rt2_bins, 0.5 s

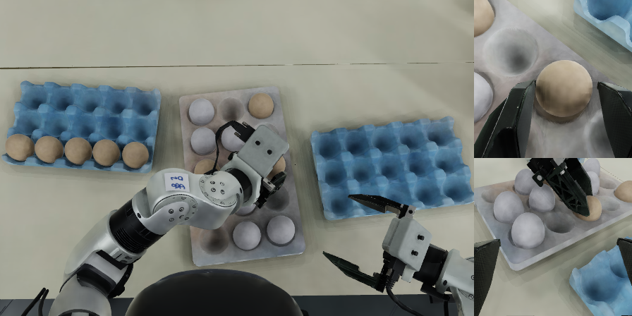R 199 -149 96, 45 85 -28, 89 -45 9, 82. L 304 -52 49, 54 -51 -67, -69 -73 1, 42. Camera 65 -3 725, 35 0 -94, 1 -100 0

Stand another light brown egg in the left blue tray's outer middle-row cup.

0 128 128 128 128 128 128 0 129 127 129 127 128 129 173
